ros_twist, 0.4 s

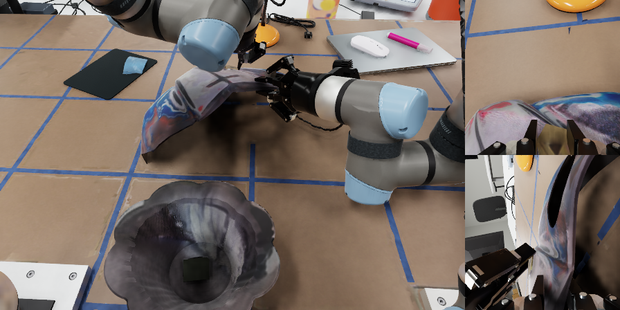R 507 -14 87, 67 66 -34, -33 -15 -93, 22. L 587 56 90, 51 11 -85, -2 -99 -14, 30. Camera -68 11 481, 68 5 -73, 6 -100 -1

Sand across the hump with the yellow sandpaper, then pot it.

right_twist: {linear: {x: 0.000, y: 0.000, z: 0.000}, angular: {x: 0.00, y: 0.00, z: 0.00}}
right_gripper: {position: 0.000}
left_twist: {linear: {x: -0.022, y: 0.024, z: 0.013}, angular: {x: -0.10, y: -0.10, z: -0.02}}
left_gripper: {position: 0.001}
